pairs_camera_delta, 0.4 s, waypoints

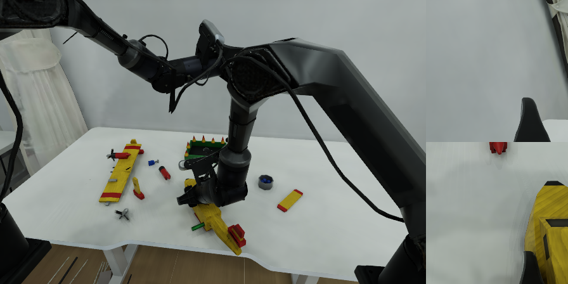R -49 147 649, -36 23 90, 88 -23 41, 44. L 84 -215 564, 92 -29 27, 39 76 -52, 40. Camera 511, 0 -85 -52

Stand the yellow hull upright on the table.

R: position x=+1 y=+1 z=+1 rotation rx=+1.4 ry=-0.1 rz=-0.2 grip=-44 | L: position x=+1 y=+0 z=+0 rotation rx=+0.0 ry=+0.1 rz=+0.2 grip=+1
